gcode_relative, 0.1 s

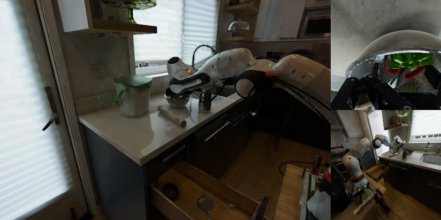R 850 -236 64, 26 -51 -82, 86 51 -4, 75. Camera 163 658 413, 63 -69 -36, -74 -67 0

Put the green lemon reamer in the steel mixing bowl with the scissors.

G91 G1 X-2.7 Y4.9 Z16.2
